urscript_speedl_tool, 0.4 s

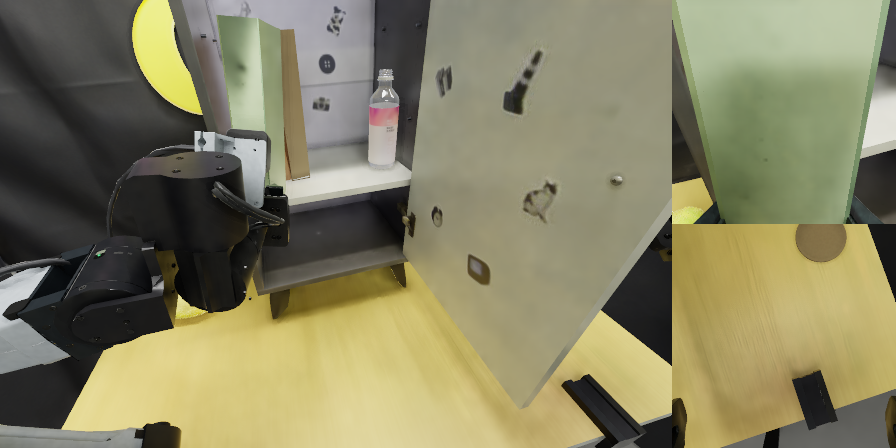R 403 267 297, 4 88 47, 100 1 -9, 98. L -119 171 347, -4 4 100, 99 12 4, 40. Camera 581, -3 56 83, 100 5 0

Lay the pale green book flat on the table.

speedl(in_tool([0.000, 0.000, 0.000, 0.00, 0.00, 0.00]), a=5) # right
rq_move(0) # right
speedl(in_tool([0.009, 0.020, -0.028, -0.68, -0.04, 0.03]), a=5) # left
rq_move(255) # left
